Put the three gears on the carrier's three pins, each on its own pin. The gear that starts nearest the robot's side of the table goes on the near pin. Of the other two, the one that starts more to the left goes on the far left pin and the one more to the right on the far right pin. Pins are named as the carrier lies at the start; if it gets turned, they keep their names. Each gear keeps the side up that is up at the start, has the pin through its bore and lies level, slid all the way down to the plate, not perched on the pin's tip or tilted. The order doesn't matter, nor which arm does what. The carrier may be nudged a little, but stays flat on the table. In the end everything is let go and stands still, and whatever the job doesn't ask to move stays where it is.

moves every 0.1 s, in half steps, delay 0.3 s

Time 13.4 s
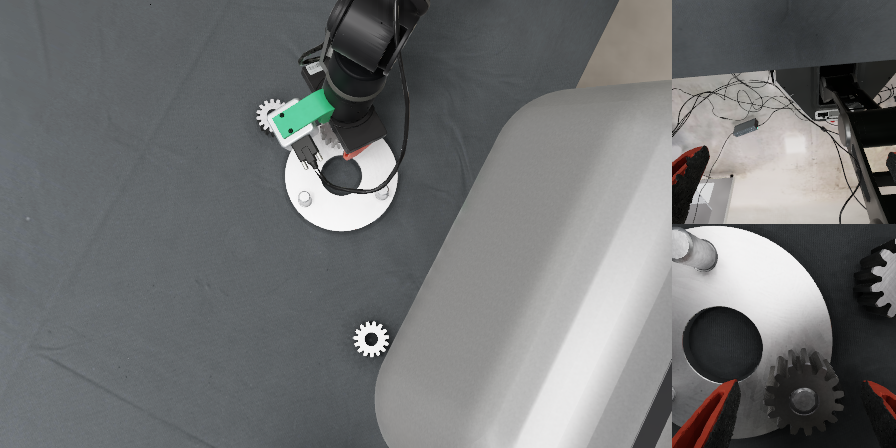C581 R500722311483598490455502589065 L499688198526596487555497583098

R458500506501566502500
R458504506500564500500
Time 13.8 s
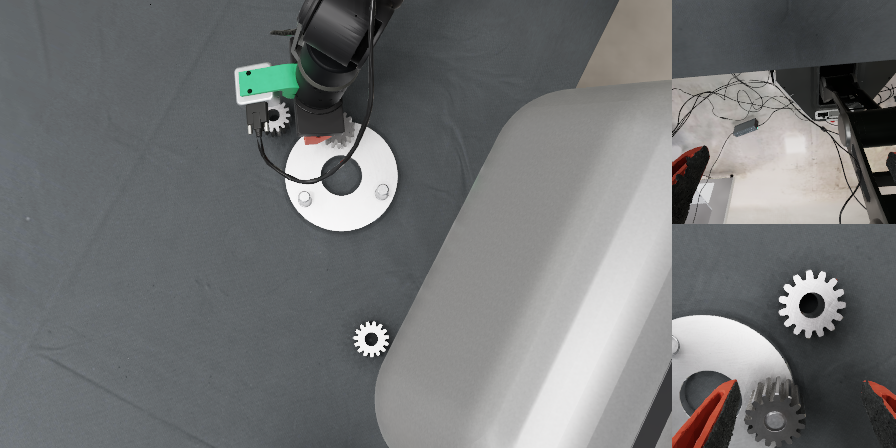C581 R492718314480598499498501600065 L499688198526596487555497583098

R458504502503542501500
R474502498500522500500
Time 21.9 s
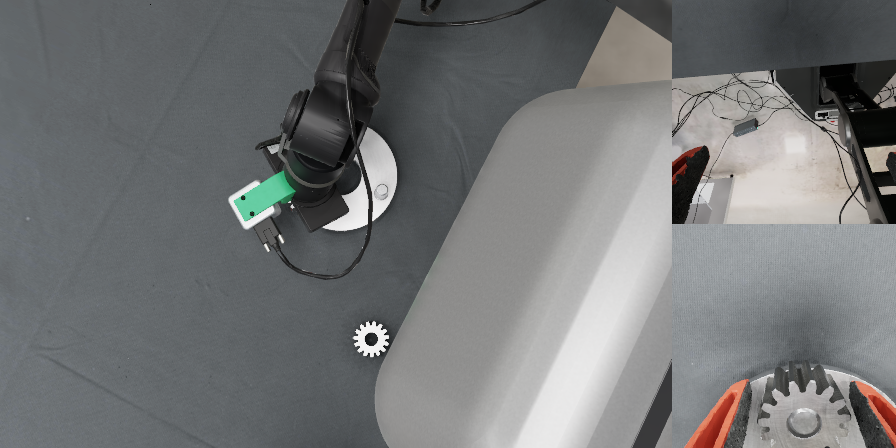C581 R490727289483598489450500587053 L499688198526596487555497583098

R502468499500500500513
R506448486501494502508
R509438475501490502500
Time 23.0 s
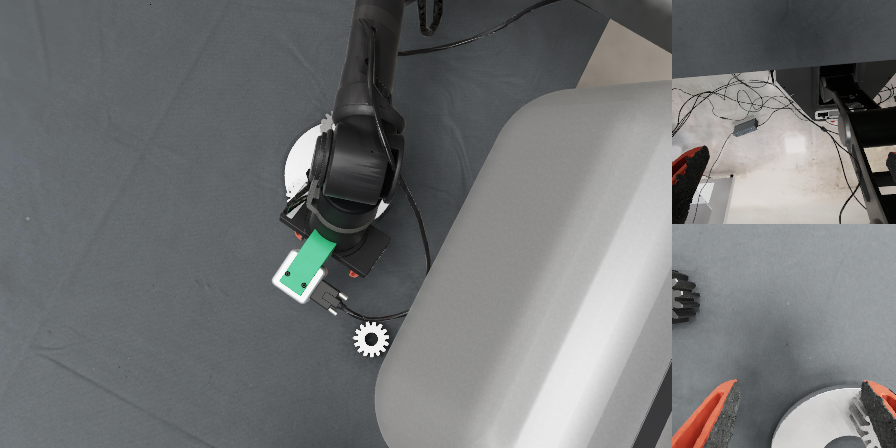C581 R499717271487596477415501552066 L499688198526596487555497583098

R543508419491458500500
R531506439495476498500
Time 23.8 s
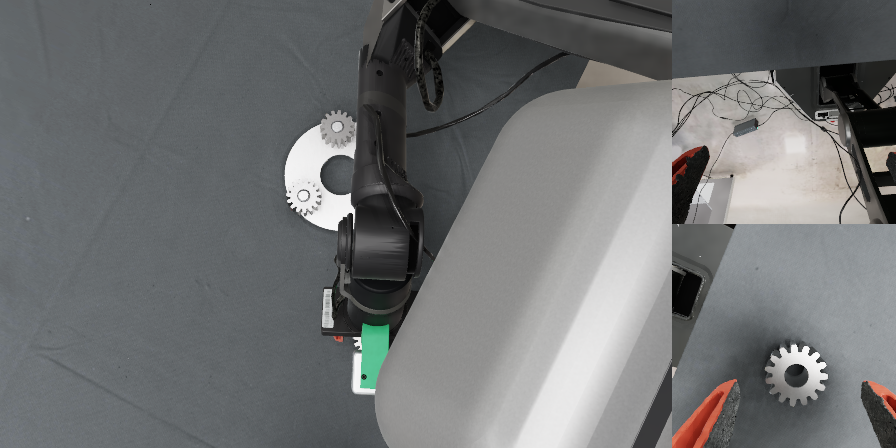C581 R511719249498594465400500505066 L499688198526596487555497583098

R500530491
R503546489
R504556491
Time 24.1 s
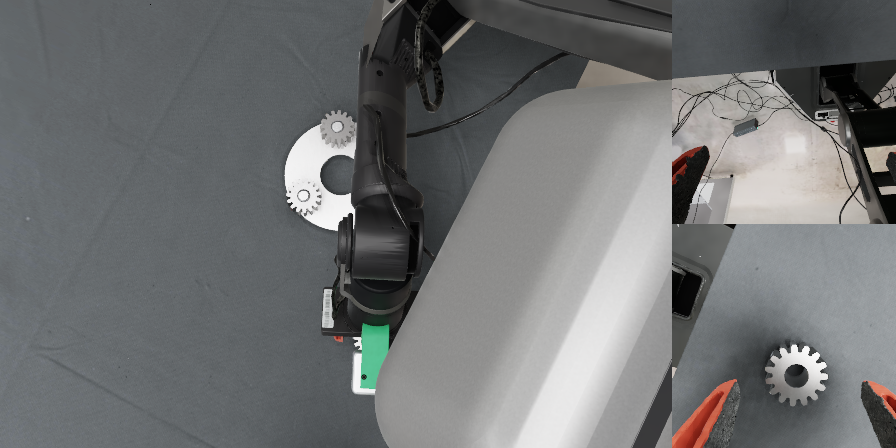C581 R511719249498594465400500505066 L499688198526596487555497583098

R506542495
R507526496
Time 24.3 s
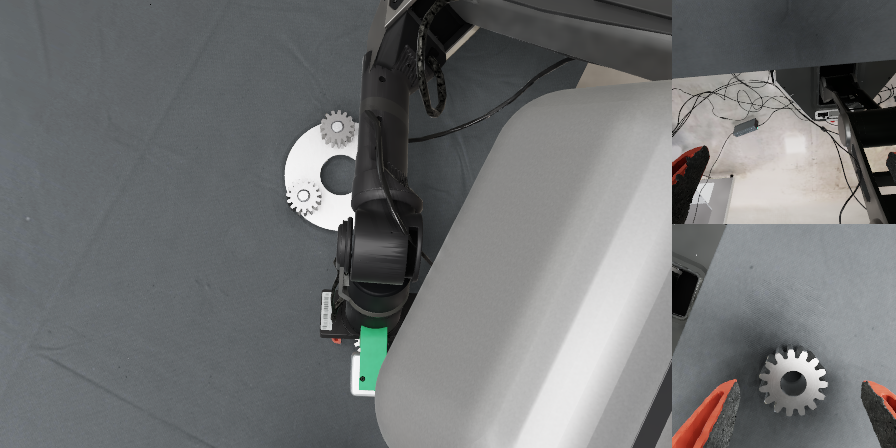C581 R510722248498594465400499504066 L499688198526596487555497583098

R504510498499500498460
R500504500500502500460
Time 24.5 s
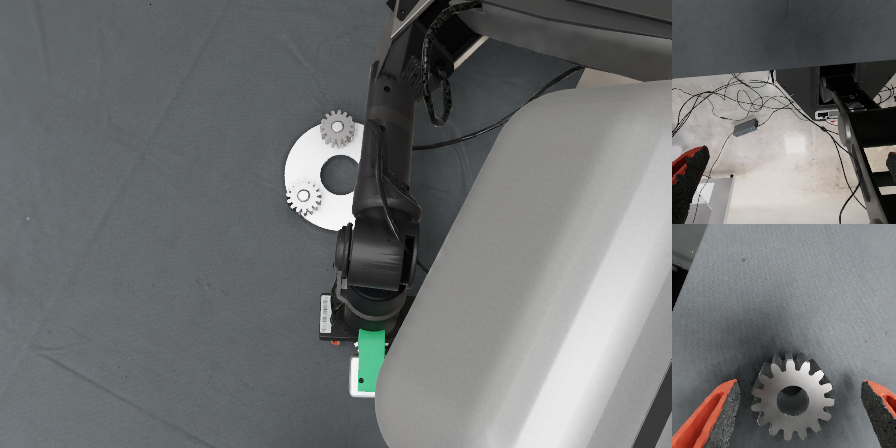C581 R510727248498594466400499504066 L499688198526596487555497583098

R500502500500502500460
R500502500500500500460
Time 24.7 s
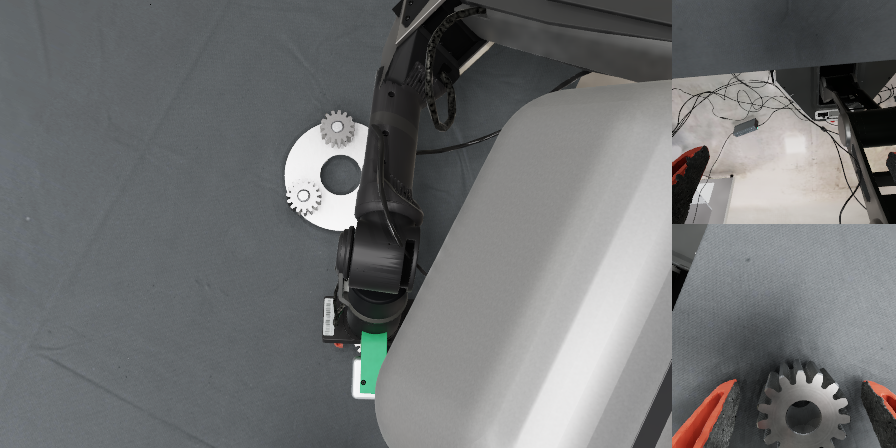C581 R511729247499594465400500504059 L499688198526596487555497583098

R500502500500500500460
R500502500500502500460
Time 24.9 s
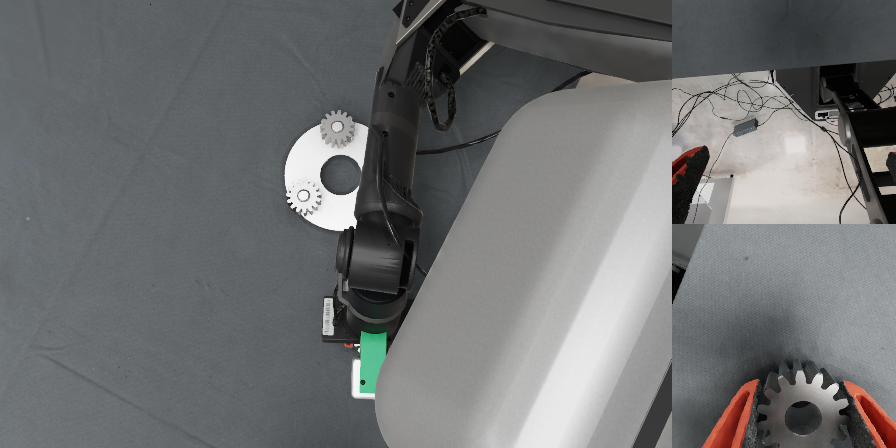C581 R511729247498594465400500504042 L499688198526596487555497583098

hold
hold
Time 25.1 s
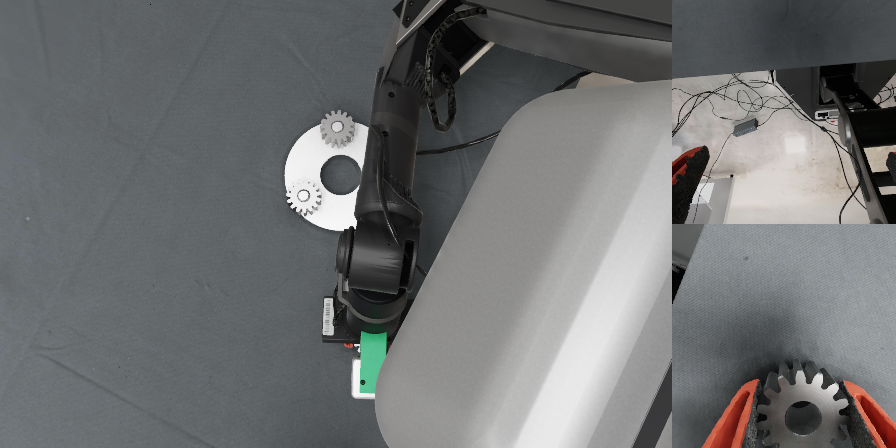C581 R511729247498594465400500504042 L499688198526596487555497583098

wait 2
R500486500
R501472502
R501446520500508500490
R498428539499516503490
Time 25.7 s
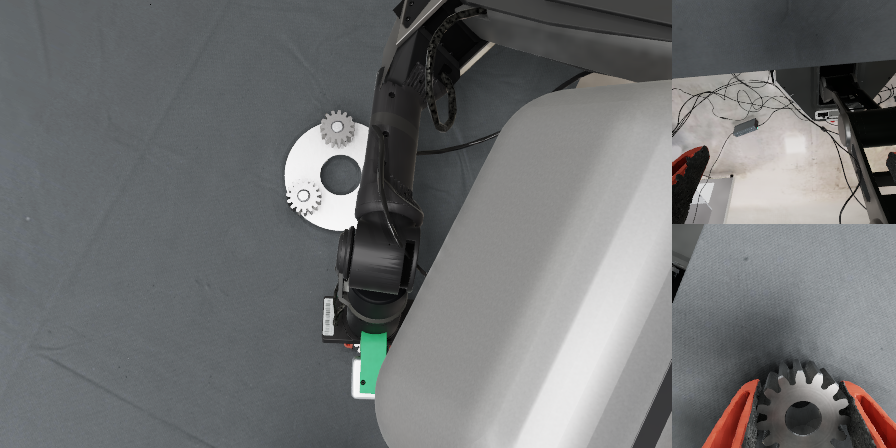C581 R510729247498594465400500504042 L499688198526596487555497583098

R496436574500532504490
R495456607502548504490
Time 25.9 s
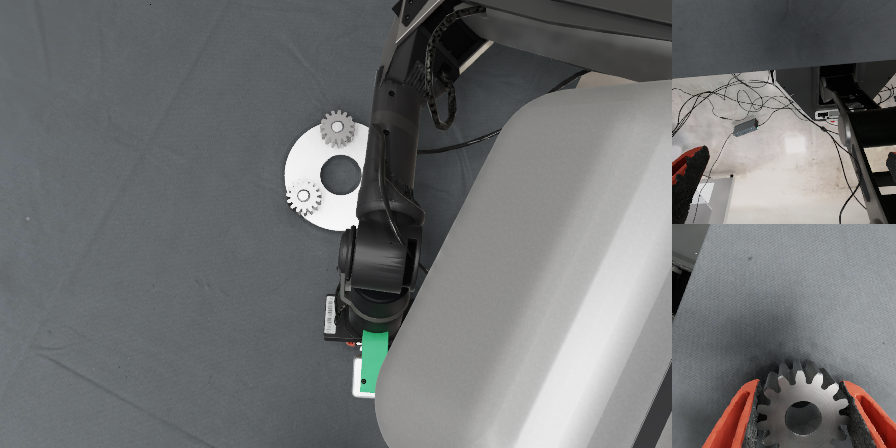C581 R512727248499594466400501507042 L499688198526596487555497583098

R500480629504560503490
R503492639503564501490
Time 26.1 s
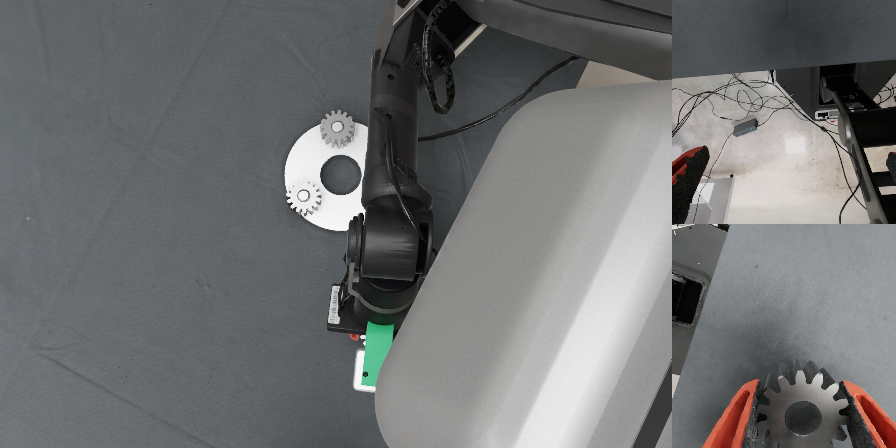C581 R512720251496593465401502515042 L499688198526596487555497583098

R508500640503558501490
R508500640504552500490
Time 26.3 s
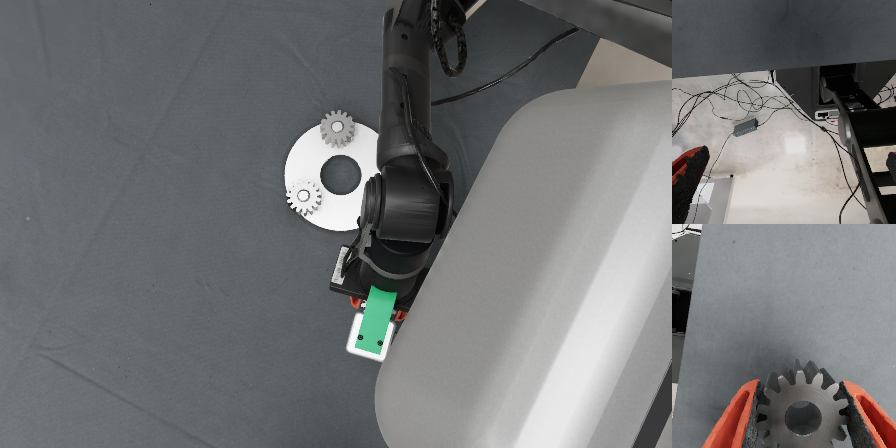C581 R512717257491593465404502528042 L499688198526596487555497583098

R508506613504532500490
R507510587503514501490
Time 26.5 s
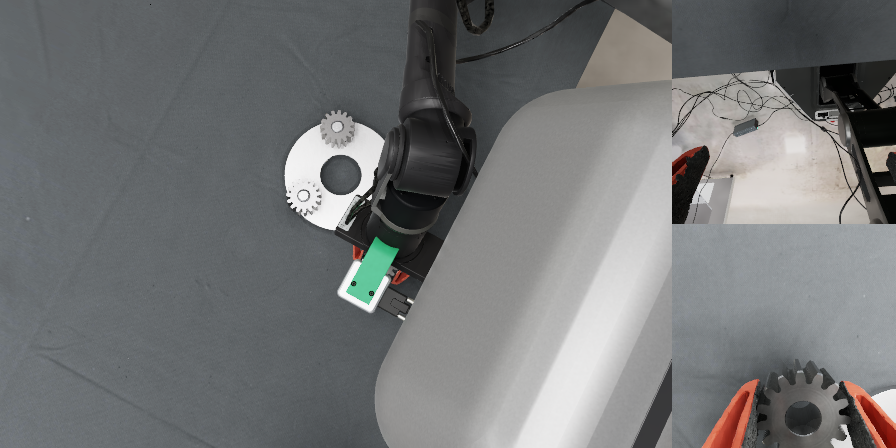C581 R512716271482593469415501552042 L499688198526596487555497583098

R503512548
R501512527
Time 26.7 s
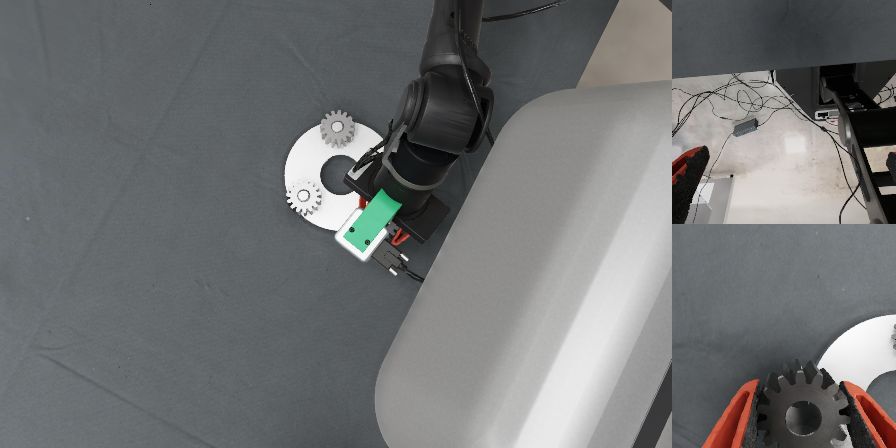C581 R513717283478594473424501565042 L499688198526596487555497583098

R499504507
hold
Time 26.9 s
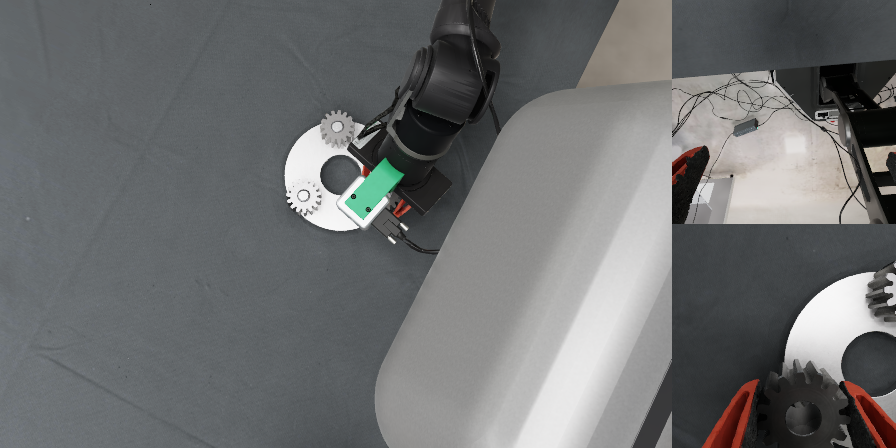C581 R514719290477594474426500568042 L499688198526596487555497583098

R497496499
R496496497
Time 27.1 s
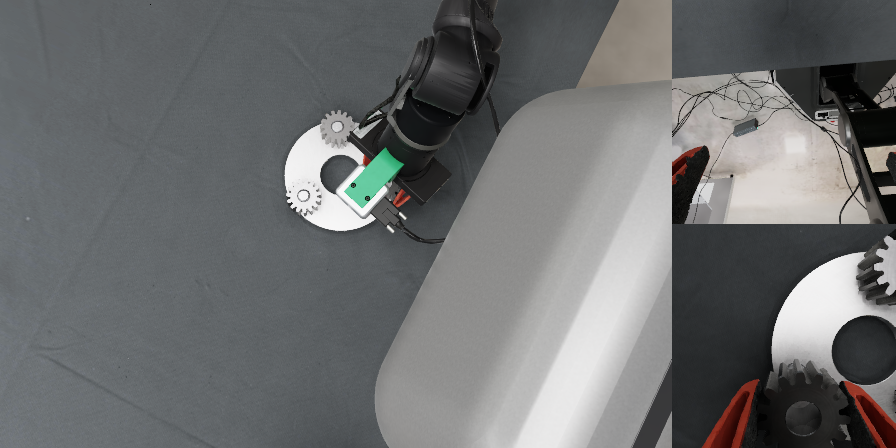C581 R514720292477594475427500569042 L499688198526596487555497583098

R496496497
R497496499
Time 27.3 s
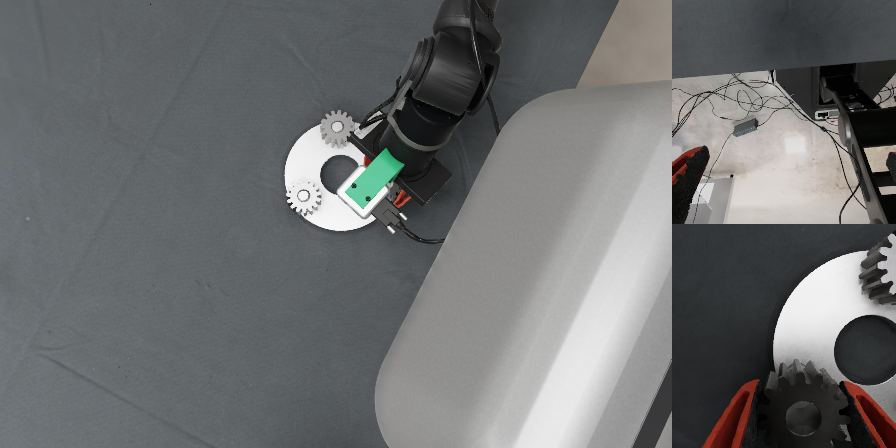C581 R514720292477594475427501568042 L499688198526596487555497583098

hold
hold
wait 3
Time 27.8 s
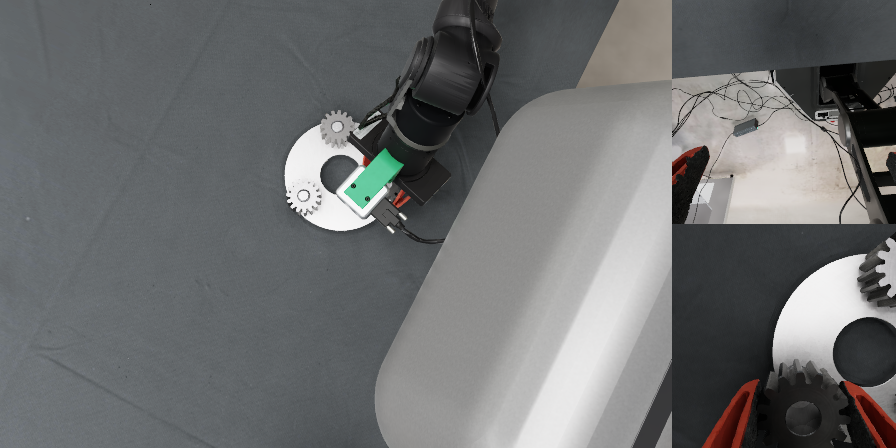C581 R514720292477594475427500568042 L499688198526596487555497583098

R501502497
R502506495
R503510496
R504514498
R502516499
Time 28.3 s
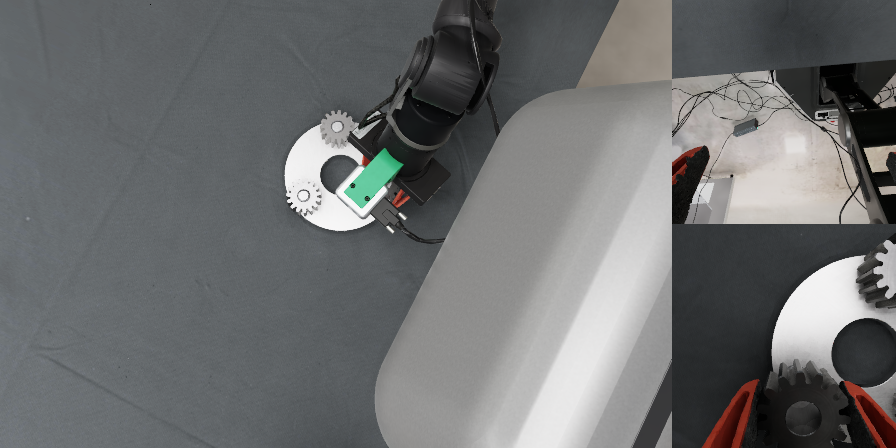C581 R514720292476594475427500568042 L499688198526596487555497583098

R501516497
R502522499
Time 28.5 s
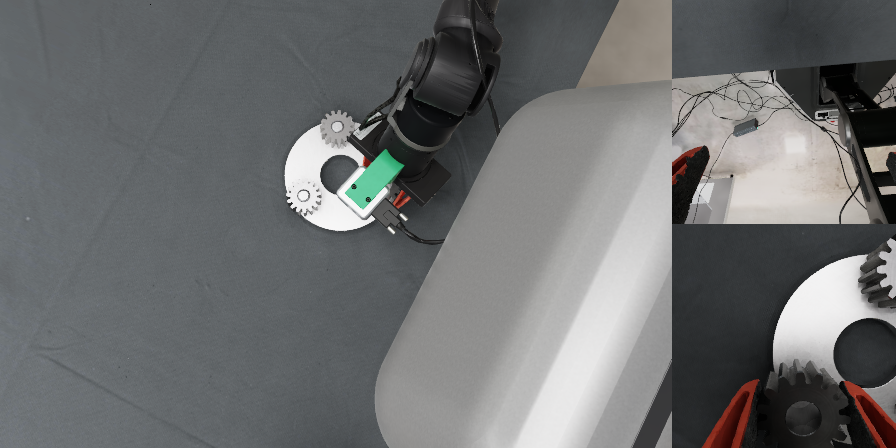C581 R514720291476594475427500568042 L499688198526596487555497583098

R502528499
R502530499
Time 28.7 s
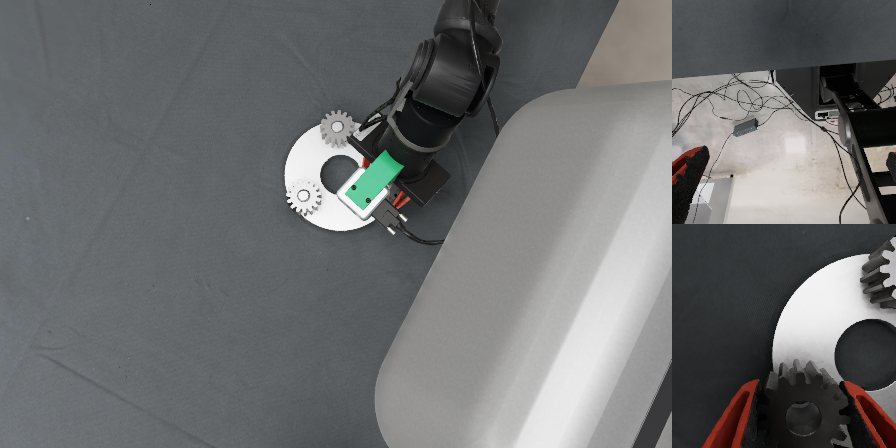C581 R514721291476594475427500568042 L499688198526596487555497583098

R504530498
R504518498
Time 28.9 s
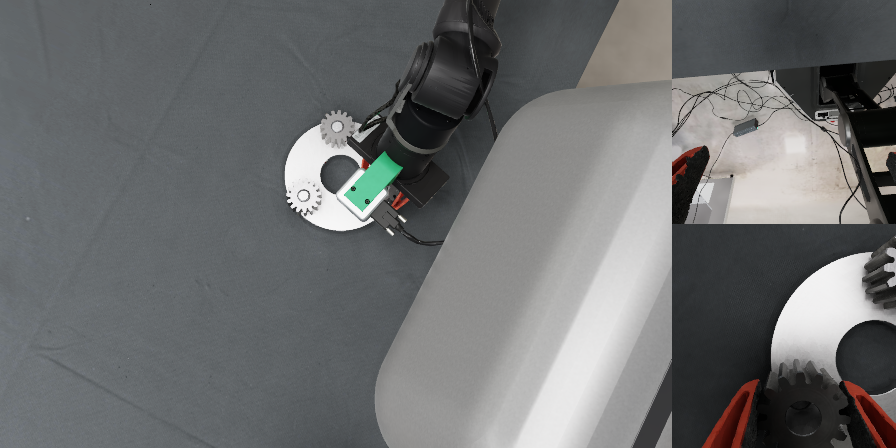C581 R514723291476594474427500568042 L499688198526596487555497583098

R504510498
R502504499
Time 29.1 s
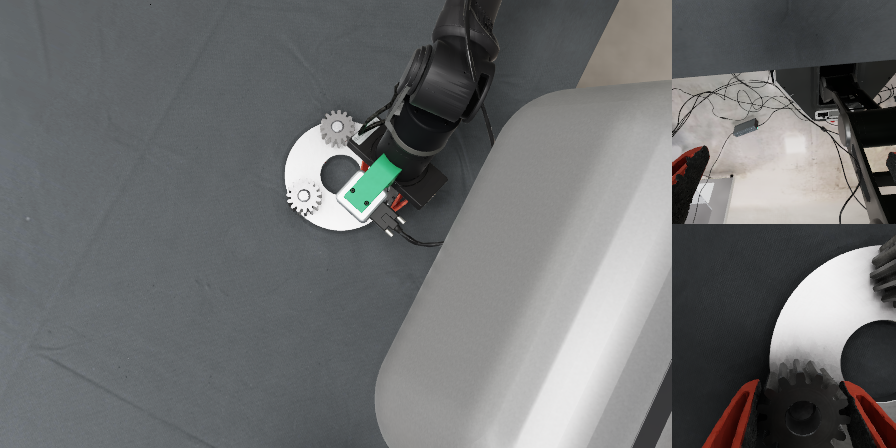C581 R514726291476594474427500568042 L499688198526596487555497583098

R502504499
R502504499
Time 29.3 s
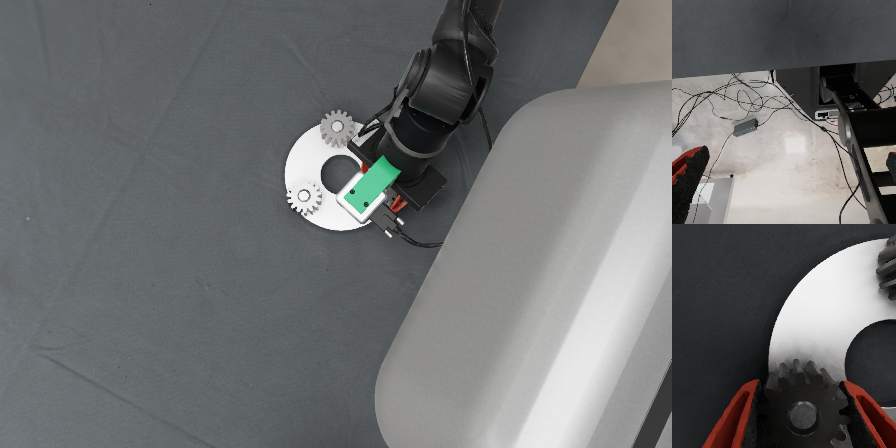C581 R514727291476594475427500568042 L499688198526596487555497583098

R502504499
R502504499
hold
R502502499500500500514
R502502499500500500512
R502502499500500500511
hold
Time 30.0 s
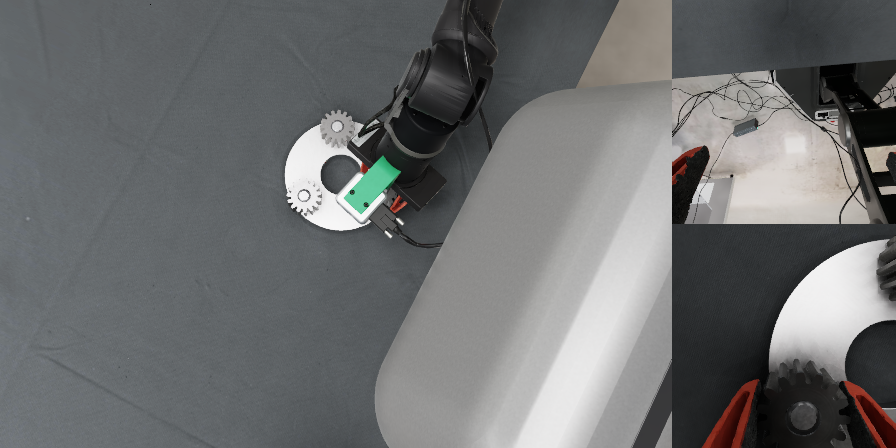C581 R514727291476594475427500568042 L499688198526596487555497583098

hold
hold
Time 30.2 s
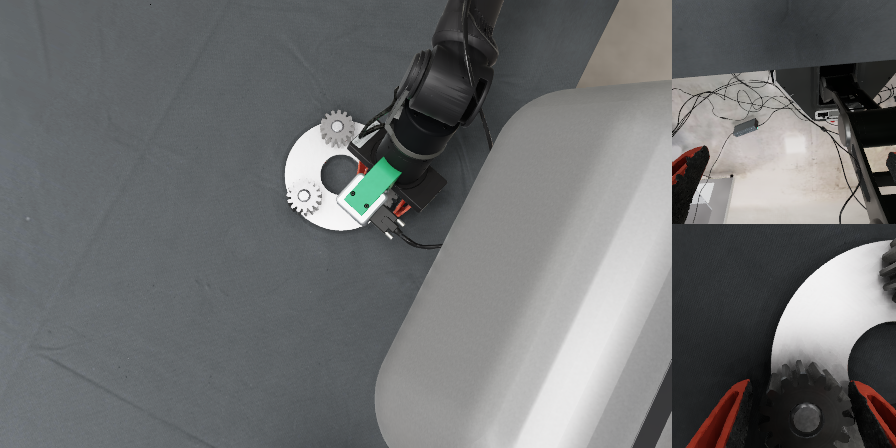C581 R514727291476594474427500568052 L499688198526596487555497583098

hold
R501484502500500500513
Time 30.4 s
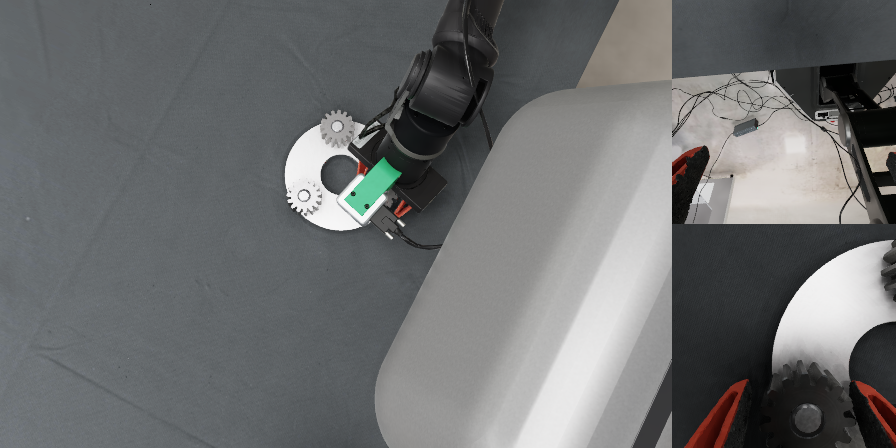C581 R514727291476594474427500568053 L499688198526596487555497583098

R501470502500500500513
R500438504500500500508
R499416512
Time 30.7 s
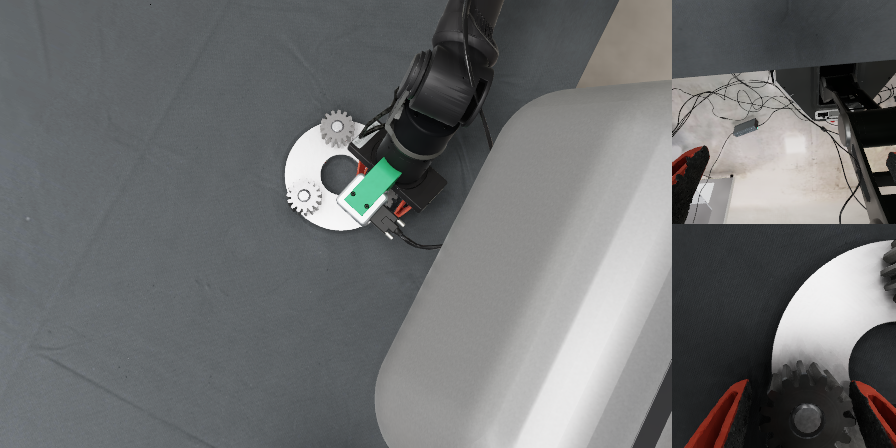C581 R514727291476594474427500568055 L499688198526596487555497583098

R507420535
R516434557
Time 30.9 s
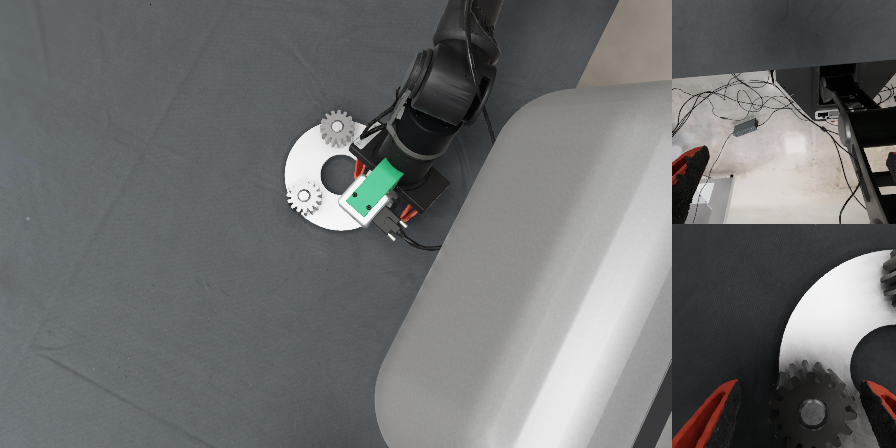C581 R515724290477594473426501568065 L499688198526596487555497583098

R540462590
R554480612
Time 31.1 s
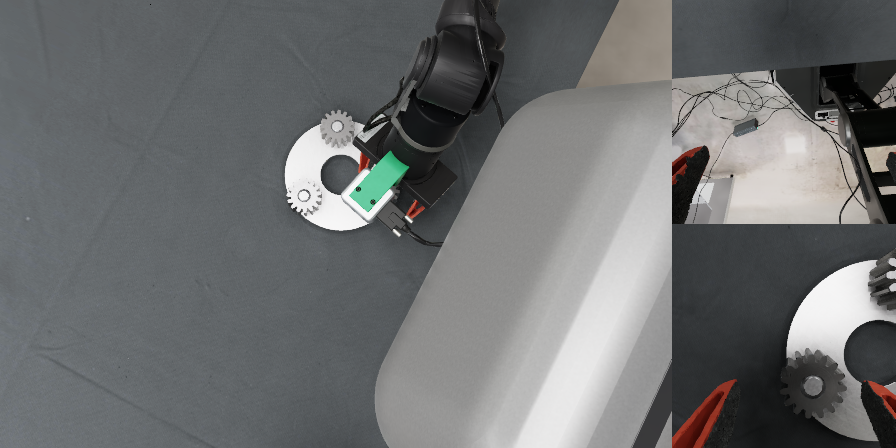C581 R515716291478594473426502567065 L499688198526596487555497583098

R562492621504508498500
R564496618505510497500
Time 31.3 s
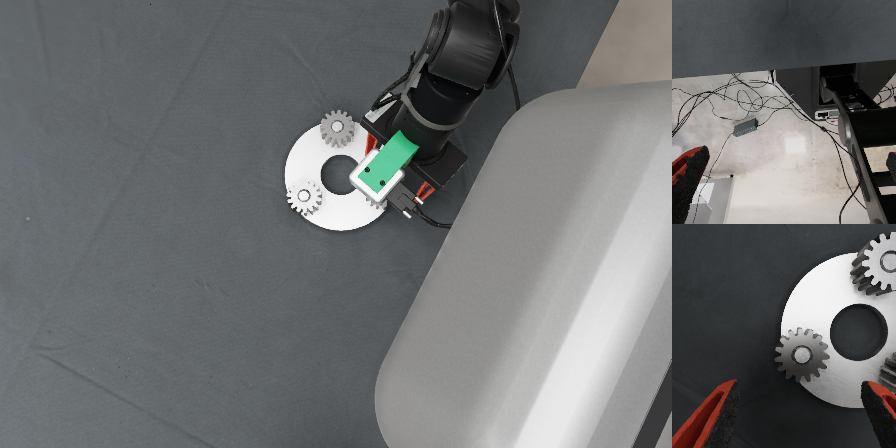C581 R518711295477593472425501566065 L499688198526596487555497583098

R547496590505510497500
R535498567504510498500
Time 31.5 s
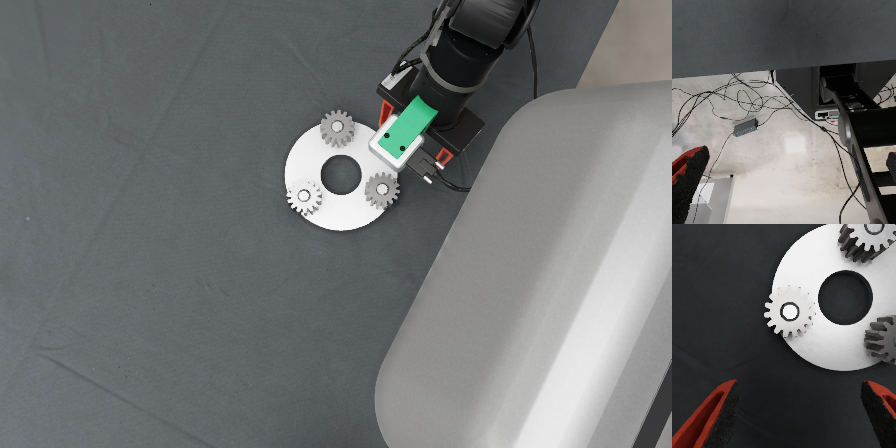C581 R522709304477593472424501565065 L499688198526596487555497583098

R518498534
R509500518
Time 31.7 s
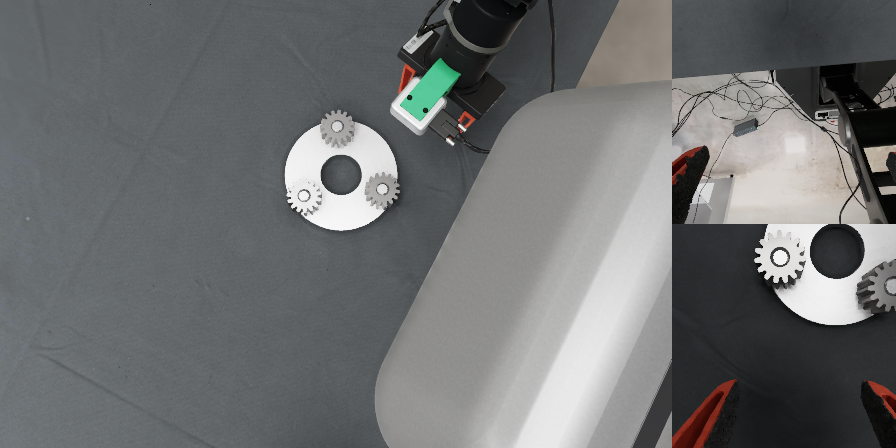C581 R528709313477593473425500566065 L499688198526596487555497583098

R505500504
hold
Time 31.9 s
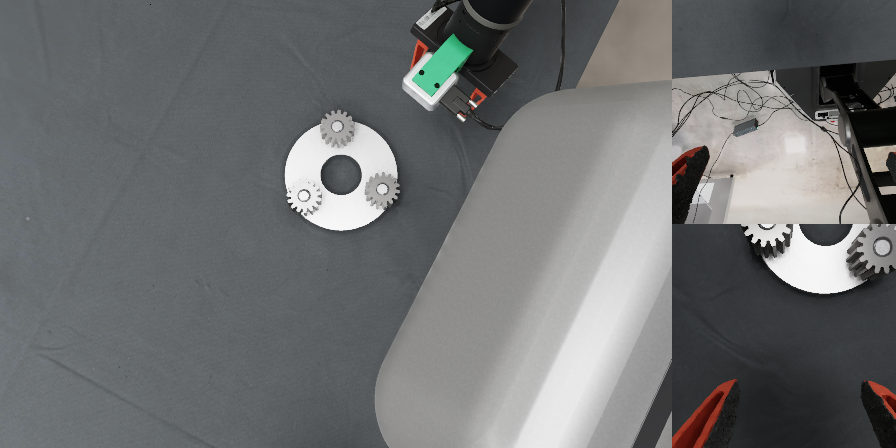C581 R530709318476594474426500567065 L499688198526596487555497583098

hold
hold
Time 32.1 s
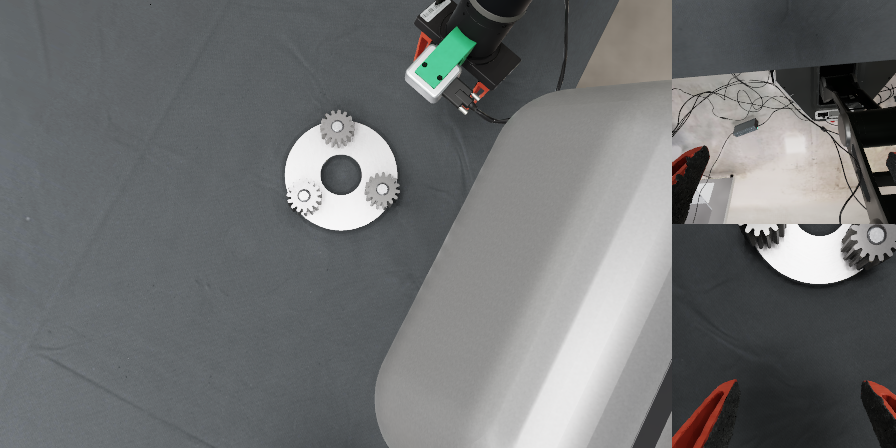C581 R531708319476594475426499568065 L499688198526596487555497583098

hold
hold
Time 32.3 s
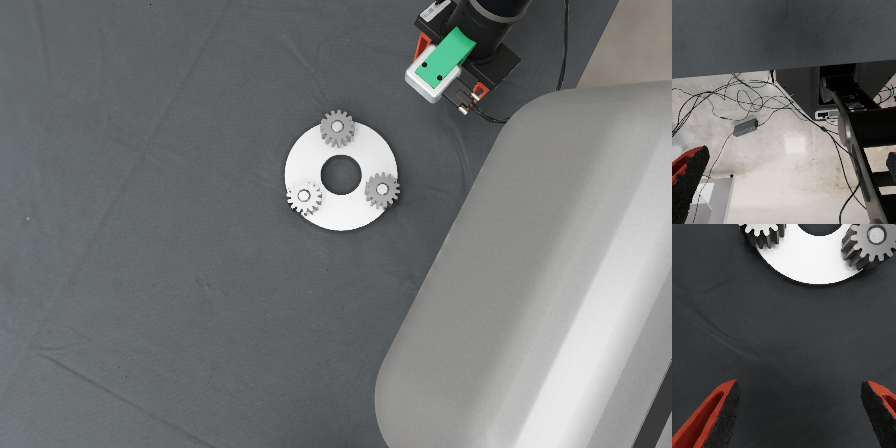C581 R531708319476594475426499568065 L499688198526596487555497583098

hold
hold
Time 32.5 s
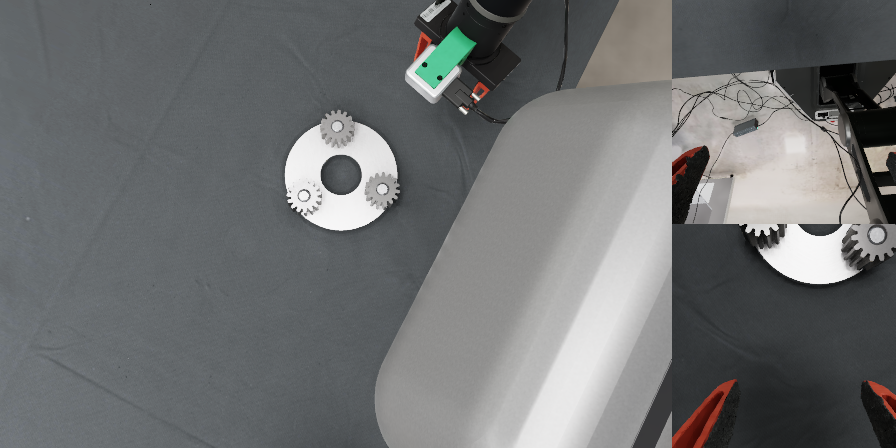C581 R531709319476594475426500568065 L499688198526596487555497583098

hold
hold
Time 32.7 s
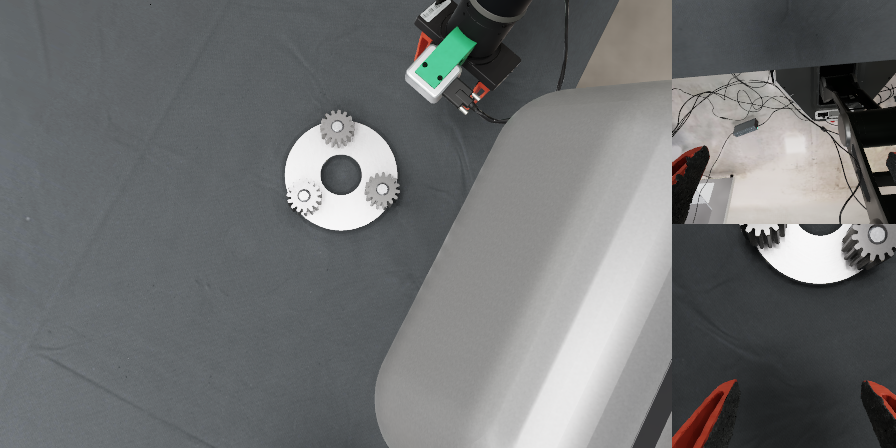C581 R531709319476594475427500568065 L499688198526596487555497583098

hold
hold
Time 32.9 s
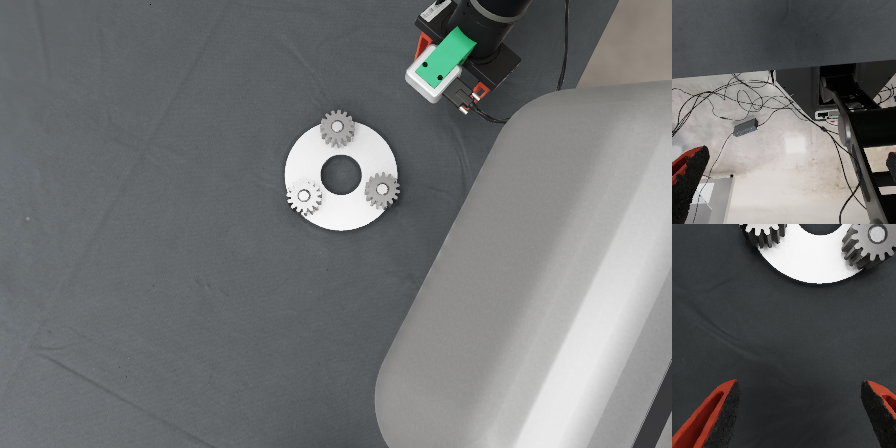C581 R531709319476594475427500568065 L499688198526596487555497583098

hold
hold
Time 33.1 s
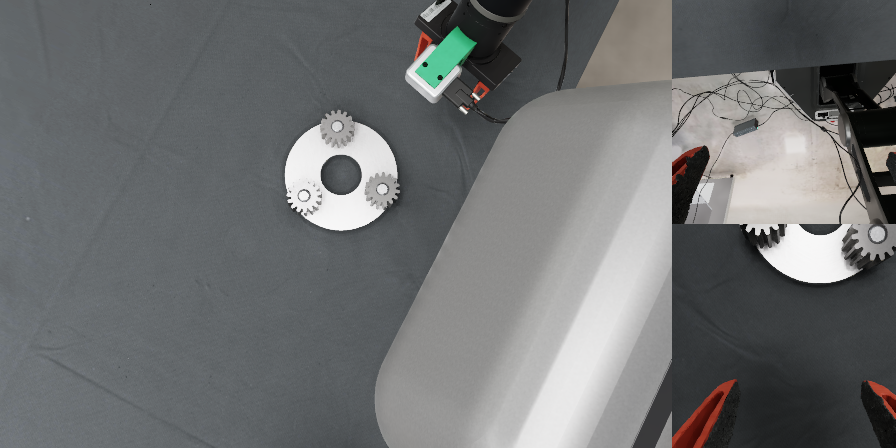C581 R531709319476594475427500568065 L499688198526596487555497583098

done
